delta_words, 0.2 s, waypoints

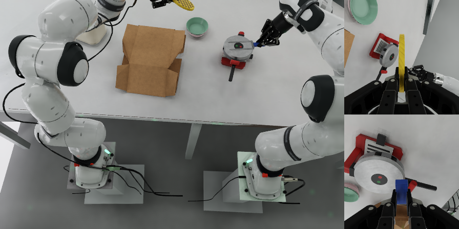R 403 927 766, -41 91 -2, 7 1 -100, 18. L 21 818 907, 86 49 9, 45 -84 32, 9. Camera 1129, 1 91 41, 100 -1 0

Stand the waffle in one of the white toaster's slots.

R left 22 near 8 tipnear 1 ccw 7 tipright 2 close 18 L left 48 down 4 near 8 tipnear 4 ccw 3 tipleft 6 close 9
